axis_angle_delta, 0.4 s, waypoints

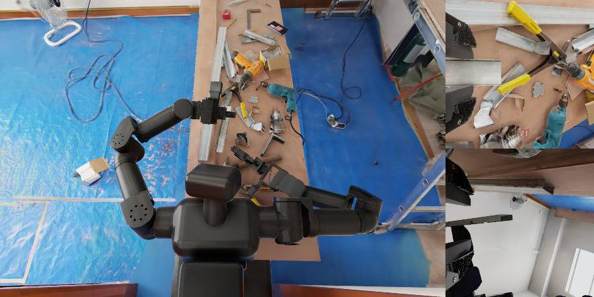R 371 -63 138, 62 79 -6, -18 21 96, 46. L 546 -28 176, 51 -29 -81, -26 -95 18, 36. Camera -161 -41 1182, 46 2 -89, 1 -100 -2

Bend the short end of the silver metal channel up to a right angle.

right position: -0.4 0.5 -0.2; rotation: -0.63 -0.54 0.56 5.1; gripper: 4.6
left position: 0.1 0.1 1.0; rotation: -0.65 -0.74 0.18 1.6; gripper: 0.0
